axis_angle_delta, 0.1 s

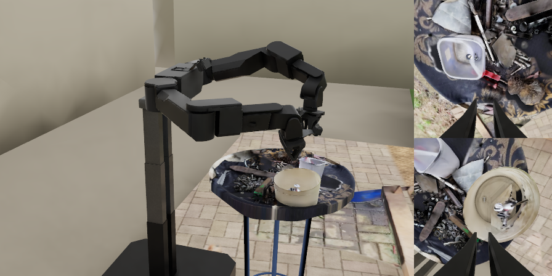R 615 -222 176, 7 33 -94, 46 -85 -26, 14. L 631 48 177, -3 -9 -100, -93 37 -1, 20. Base. Camera 799 -1735 790, -30 89 -34, 95 31 0

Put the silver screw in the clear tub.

right position: 0.0 0.0 0.0; rotation: -0.02 1.00 0.03 0.1; gripper: 1.4
left position: -0.1 -0.2 0.4; rotation: -0.78 -0.45 -0.44 0.6; gripper: 2.1
base: 0.0 0.0 0.1
